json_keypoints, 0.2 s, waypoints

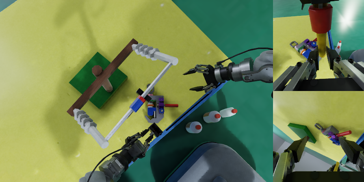R 469 -203 125, 46 58 -67, -88 19 -44, 73. L 422 47 132, 0 -87 -50, -100 0 0, 16. Camera 463 91 957, 14 -13 -98, -67 -74 0
{"right": {"points": [413.2, -272.8, 205.3, 509.5, -211.9, 145.6, 428.1, -194.4, 104.3]}, "left": {"points": [421.6, 150.9, 192.2, 403.7, 47.0, 132.0, 439.7, 47.1, 132.0]}}

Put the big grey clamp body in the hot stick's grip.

{"right": {"points": [428.5, -227.1, 214.6, 527.7, -166.4, 147.9, 421.8, -173.3, 91.9]}, "left": {"points": [422.0, 151.0, 191.9, 411.8, 47.5, 131.3, 431.8, 47.4, 131.3]}}
